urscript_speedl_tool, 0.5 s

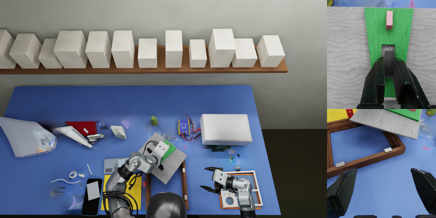R 181 999 169, -82 50 28, 34 1 94, 74. L -23 1004 272, 30 84 45, 79 5 -62, 10. Camera 1095, -1 89 46, 100 1 0

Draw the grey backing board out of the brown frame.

speedl(in_tool([0.000, 0.000, 0.000, 0.00, 0.00, 0.00]), a=5) # right
rq_move(20) # right
speedl(in_tool([0.032, -0.039, 0.021, 0.22, 0.04, -0.36]), a=5) # left
rq_move(255) # left
